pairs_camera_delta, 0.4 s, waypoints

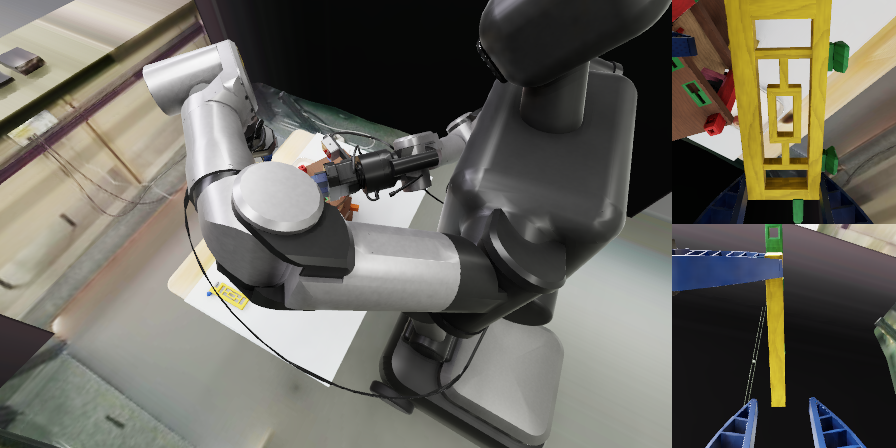R -103 -66 678, -97 23 -5, 1 27 96, 30. L -178 -134 684, 0 24 97, -97 22 -5, 40. Camera 910, 0 -51 -86

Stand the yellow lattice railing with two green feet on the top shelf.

R: position x=-36 y=+7 z=-5 rotation rx=+0.4 ry=+0.1 rz=-0.4 grip=-1 | L: position x=+1 y=-1 z=+0 rotation rx=+0.2 ry=+0.4 rz=+0.1 grip=-40
